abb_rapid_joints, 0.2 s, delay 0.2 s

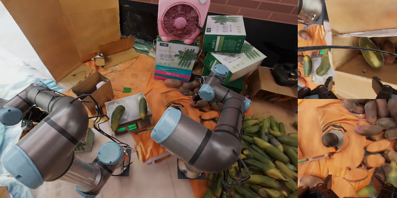R joints 56 -106 130 -114 -90 -218, 360 -299 337, 0 0 -100, 9 -100 0, 83. L joints 149 -85 110 -96 -115 52, 191 585 356, 22 -46 -86, -14 86 -50, 81. Camera -195 43 1211, 54 0 -84, 4 -100 2
T_ROB_R: MoveAbsJ [56.3,-105.8,130.1,-114.2,-89.5,-218.4], vmax, fine, tool0;
T_ROB_R: g_MoveTo 83.0;
T_ROB_L: MoveAbsJ [149.3,-85.4,109.9,-95.9,-115.1,52.1], vmax, fine, tool0;
T_ROB_L: g_MoveTo 80.6;

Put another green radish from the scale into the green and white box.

T_ROB_R: g_MoveTo 83.2;
T_ROB_L: MoveAbsJ [126.7,-94.4,109.5,-92.4,-112.2,28.5], vmax, fine, tool0;
T_ROB_L: g_MoveTo 87.3;
